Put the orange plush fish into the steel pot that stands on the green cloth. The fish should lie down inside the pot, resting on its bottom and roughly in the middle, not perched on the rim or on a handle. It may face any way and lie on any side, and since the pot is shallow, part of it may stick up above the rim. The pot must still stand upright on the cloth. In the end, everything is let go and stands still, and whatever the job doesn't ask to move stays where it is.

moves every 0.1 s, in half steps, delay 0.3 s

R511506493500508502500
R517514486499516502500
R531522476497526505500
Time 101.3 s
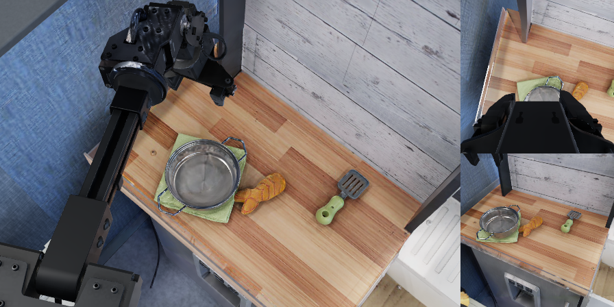C567 R495653336513598513410506543049

R538530470498534507500
R541536467498538507500
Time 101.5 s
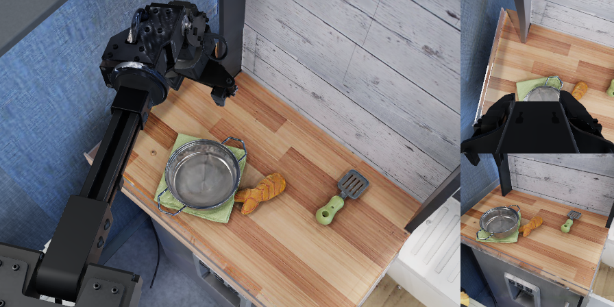C567 R496654336513598513411506545049

R542536469498538507500
R540538470496538509500
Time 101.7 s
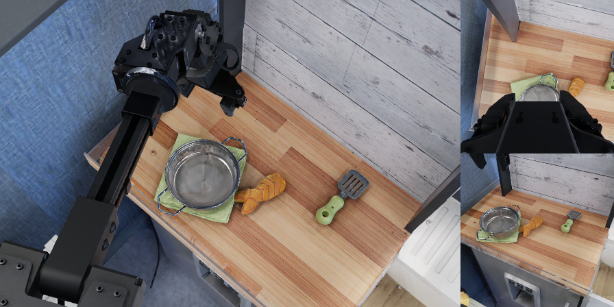C567 R499656334512599511415505553049

R538540470498538509500
R536546471496538509500
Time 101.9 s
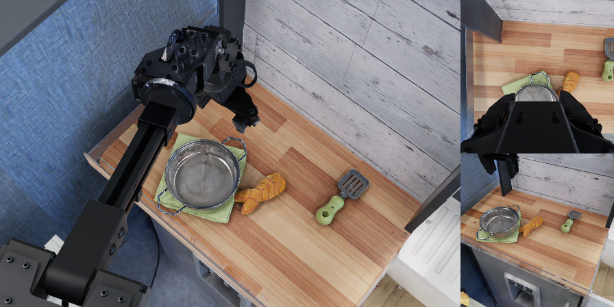C567 R503659330512599509423503564049

R534550471494538510500
R533552474496538509500
